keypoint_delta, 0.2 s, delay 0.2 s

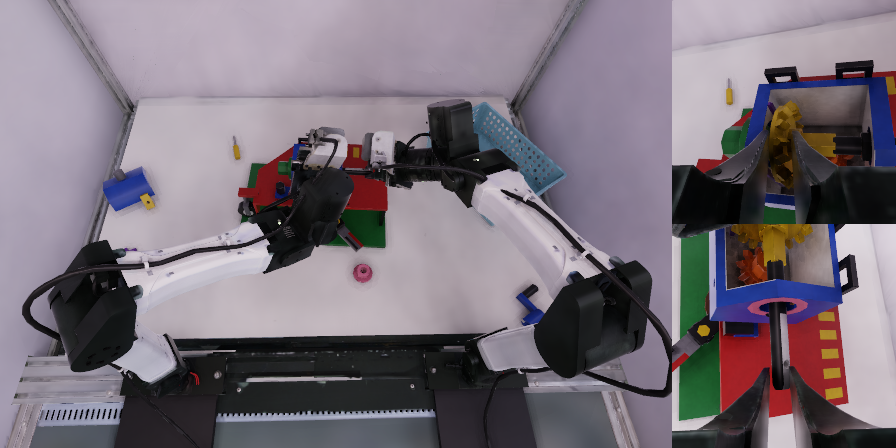R 74 611 441, -83 47 30, 7 -44 90, 13. L -53 594 442, -13 15 98, 97 24 9, 14. Camera 837, 1 88 47, 100 -1 0

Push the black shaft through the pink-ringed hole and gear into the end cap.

R491500498494487504491499480 L501499499489497499516504502
